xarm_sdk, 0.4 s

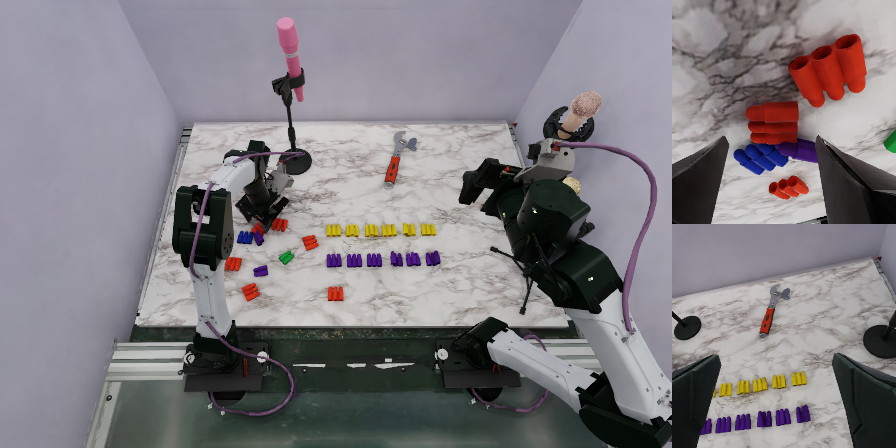R 242 -251 403, 99 -4 -15, -7 -98 -18, 87. L 371 258 33, 5 -7 -100, -61 -79 2, 64. Camera -174 46 947, 51 -1 -86, -1 -100 0
right.set_servo_cartesian([242.4, -250.6, 403.2, -130.2, -76.4, -53.0])
right.set_gripper_position(849)
left.set_servo_cartesian([371.4, 257.8, 33.3, 178.6, -4.7, -37.6])
left.set_gripper_position(629)

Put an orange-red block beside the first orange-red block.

right.set_servo_cartesian([242.3, -250.7, 403.4, -129.9, -76.4, -53.3])
right.set_gripper_position(850)
left.set_servo_cartesian([369.5, 258.5, 16.9, 179.2, -4.7, -37.2])
left.set_gripper_position(634)
